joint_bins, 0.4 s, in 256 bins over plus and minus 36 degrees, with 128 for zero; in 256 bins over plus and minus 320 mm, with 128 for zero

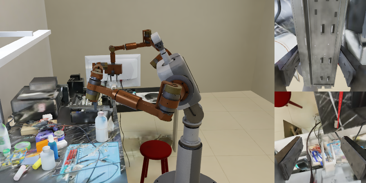R joints 77 7 -53 -83 100 85 -72, 614 -698 171, -1 -1 -100, 100 -6 -1, 44. L joints -42 95 8 -60 -106 84 -83, 653 -73 178, 0 0 -100, 4 -100 0, 39. Base. Camera 308 1464 854, 4 -94 -34, -100 -4 0

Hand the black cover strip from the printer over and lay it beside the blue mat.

128 128 128 128 128 128 128 133 177 129 151 145 155 91 174 99 128 128 128
